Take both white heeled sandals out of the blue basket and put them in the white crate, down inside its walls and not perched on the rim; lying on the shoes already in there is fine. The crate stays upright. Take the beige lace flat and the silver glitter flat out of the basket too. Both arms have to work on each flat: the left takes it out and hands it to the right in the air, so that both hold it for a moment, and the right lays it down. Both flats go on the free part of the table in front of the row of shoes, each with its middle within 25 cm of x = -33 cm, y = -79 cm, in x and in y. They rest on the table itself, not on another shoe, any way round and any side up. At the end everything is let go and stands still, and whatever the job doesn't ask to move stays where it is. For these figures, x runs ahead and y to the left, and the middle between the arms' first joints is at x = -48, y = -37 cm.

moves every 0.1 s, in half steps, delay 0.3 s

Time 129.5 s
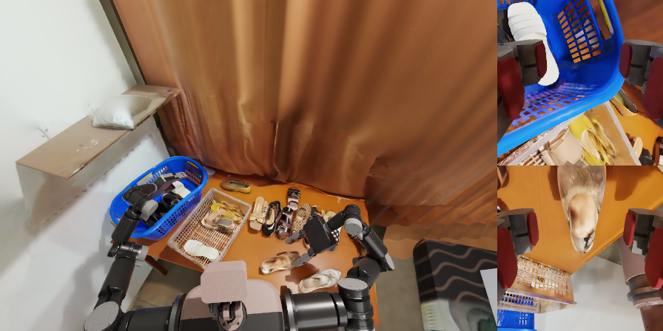C548 R548785348449586490520500402101e629730319 L386741441510571570578451539086e358711330

hold
hold
hold
hold
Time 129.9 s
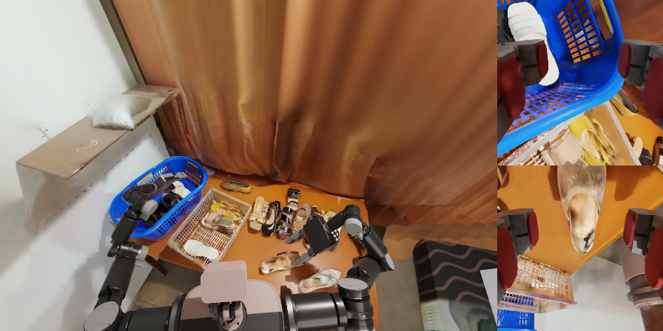C548 R548785348449586490520500402101e629730319 L386741441510571570578451539085e358711330

L485568509491486483500e498528496
L455698513473458456500e493576486
L444734501467452454500e493584482
L468626492483476479500e497544488
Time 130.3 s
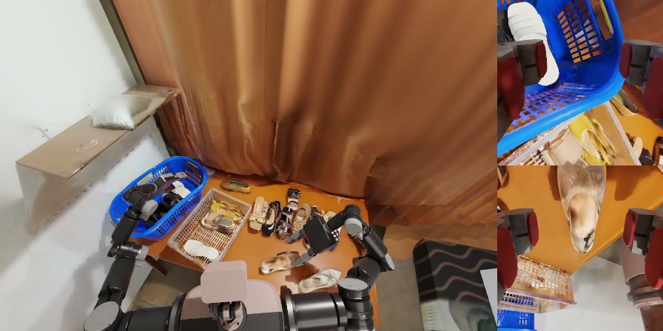C548 R548785348449586490520500402101e629730319 L386745442511571570573447542086e358714330

L494526498498496498500
hold
hold
hold
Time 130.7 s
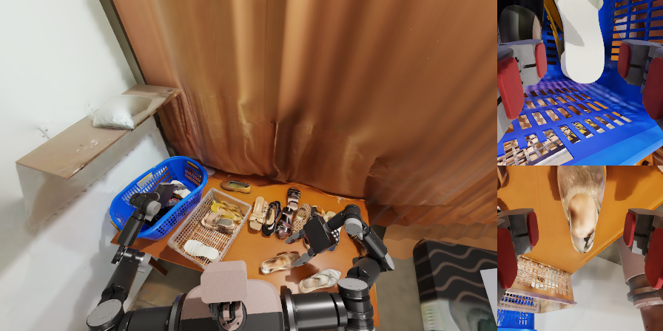C548 R548785348449586490520500402101e629730319 L379775442512579561551443564084e357724327

hold
hold
hold
hold
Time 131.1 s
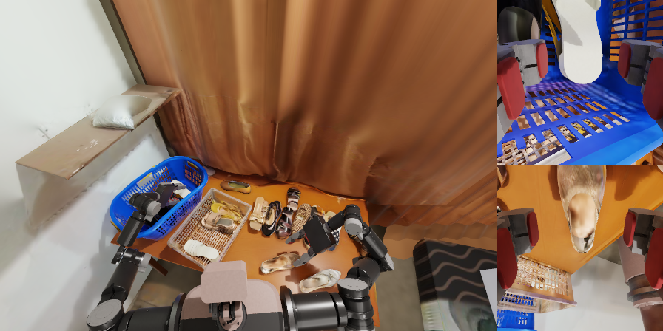C548 R548785348449586490520500402101e629730319 L379775442512578561551443564087e357724327

hold
hold
hold
hold
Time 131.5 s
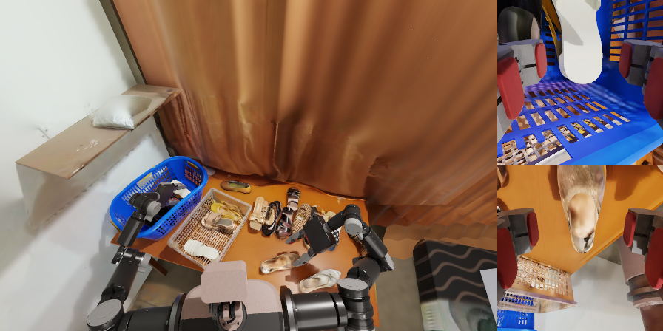C548 R548785348449586490520500402101e629730319 L379775442512578561551443564085e357724327

hold
hold
hold
hold
